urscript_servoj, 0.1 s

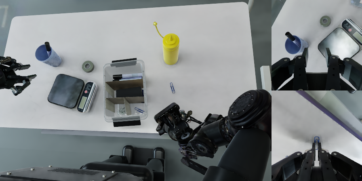R joints 66 -23 -49 99 -81 -18 -32, 264 -177 15, 37 27 -89, -62 78 -2, 8. L joints -103 72 38 -109 113 -23 -12, 375 310 237, 47 -22 -86, -78 -55 -29, 38. Camera 161 -193 851, 24 17 -95, 7 -98 -16
servoj([1.1566, -0.4036, -0.8490, 1.7211, -1.4070, -0.3161, -0.5529]) # right
rq_move(233) # right
servoj([-1.7951, 1.2627, 0.6624, -1.8957, 1.9732, -0.3953, -0.2042]) # left
rq_move(143) # left

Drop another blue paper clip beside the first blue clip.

servoj([1.1698, -0.4100, -0.8507, 1.7394, -1.4053, -0.3068, -0.5652]) # right
rq_move(255) # right
rq_move(142) # left
